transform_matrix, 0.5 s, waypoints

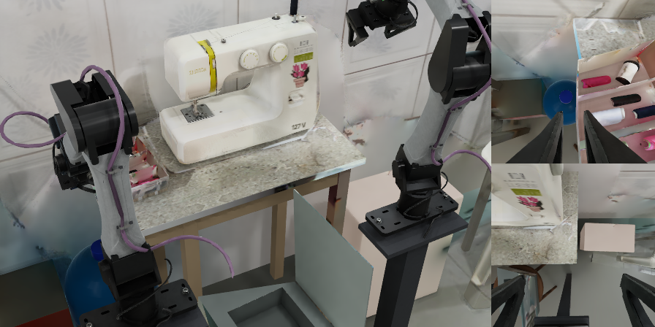R 272 -346 315, 47 0 -89, -1 -100 0, 90. L 400 292 71, 72 -15 -68, -9 -99 12, 20. Camera -711 441 903, 71 -35 -61, -44 -90 0
right matrix: 0.885 -0.007 0.465 0.272 -0.008 -1.000 0.001 -0.346 0.465 -0.004 -0.885 0.315; gripper: 0.090
left matrix: 0.690 -0.086 0.719 0.400 0.029 -0.989 -0.146 0.292 0.724 0.122 -0.679 0.071; gripper: 0.020

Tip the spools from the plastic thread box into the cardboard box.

left matrix: 0.688 -0.076 0.722 0.412 0.034 -0.990 -0.137 0.284 0.725 0.119 -0.678 0.036; gripper: 0.019
